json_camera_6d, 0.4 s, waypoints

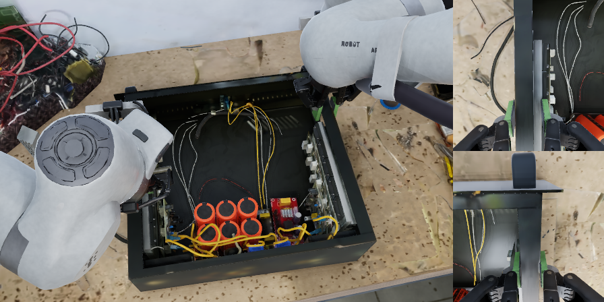R 188 -78 800, 3 54 84, 99 -15 7, 25. L -154 64 716, -5 18 98, 99 -15 8, 36. Camera 771, 0 -49 -87
{"right": {"position": [0.188, -0.078, 0.800], "rotation": [-0.161, -0.825, 0.541, 0.987, -0.149, 0.066], "gripper": 0.025}, "left": {"position": [-0.154, 0.064, 0.716], "rotation": [-0.160, -0.972, 0.174, 0.986, -0.148, 0.079], "gripper": 0.036}}

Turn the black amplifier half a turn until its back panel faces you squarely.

{"right": {"position": [0.178, -0.110, 0.796], "rotation": [-0.163, -0.845, 0.509, 0.987, -0.145, 0.074], "gripper": 0.000}, "left": {"position": [-0.148, 0.056, 0.686], "rotation": [-0.174, -0.972, 0.155, 0.983, -0.162, 0.085], "gripper": 0.000}}
